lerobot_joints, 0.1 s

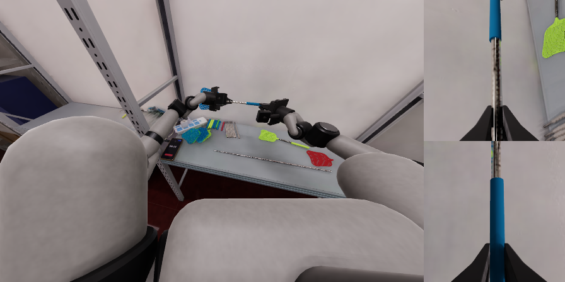R joints 6 74 3 -145 -19 11 -9, 551 -161 256, 88 46 -14, 18 -4 98, 11. L joints -28 26 -19 -95 -13 -31 -51, 598 -22 252, 27 -92 -28, -49 12 -86, 8. Torso joints 508. Base. Camera 64 62 530, 70 1 -72, 0 -100 -1
{"right_j1.pos": 6.0, "right_j2.pos": 73.7, "right_j3.pos": 3.4, "right_j4.pos": -144.9, "right_j5.pos": -18.9, "right_j6.pos": 11.1, "right_j7.pos": -9.3, "right_grip.pos": 12, "left_j1.pos": -28.2, "left_j2.pos": 25.9, "left_j3.pos": -19.4, "left_j4.pos": -95.1, "left_j5.pos": -13.0, "left_j6.pos": -31.3, "left_j7.pos": -51.5, "left_grip.pos": 9, "t1.pos": 507.8, "forward.pos": 0.0, "left.pos": 0.0, "turn_left.pos": 0.0}

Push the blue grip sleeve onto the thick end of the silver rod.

{"right_j1.pos": 3.0, "right_j2.pos": 76.6, "right_j3.pos": 4.0, "right_j4.pos": -145.3, "right_j5.pos": -8.8, "right_j6.pos": 12.7, "right_j7.pos": -13.6, "right_grip.pos": 0, "left_j1.pos": -28.1, "left_j2.pos": 25.7, "left_j3.pos": -19.4, "left_j4.pos": -95.4, "left_j5.pos": -13.1, "left_j6.pos": -30.9, "left_j7.pos": -51.3, "left_grip.pos": 0, "t1.pos": 507.8, "forward.pos": 0.2, "left.pos": 0.2, "turn_left.pos": 0.0}
